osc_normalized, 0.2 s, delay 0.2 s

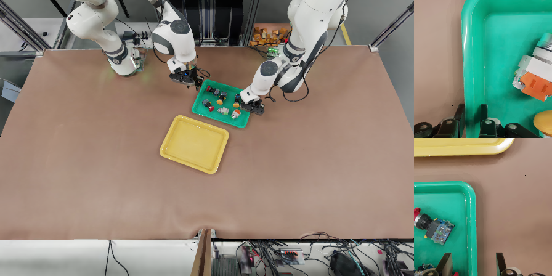R 242 -67 140, 1 4 -100, -34 -94 -4, 46. L 327 262 27, 0 -1 -100, -35 -94 1, 16. Camera 828 26 939, -34 -2 -94, 0 100 -2

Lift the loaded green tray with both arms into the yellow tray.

[-0.019, 0.020, -0.036, -0.002, 0.004, -0.001, -0.10, 0.000, 0.000, 0.000, 0.000, 0.000, 0.000, 0.99]
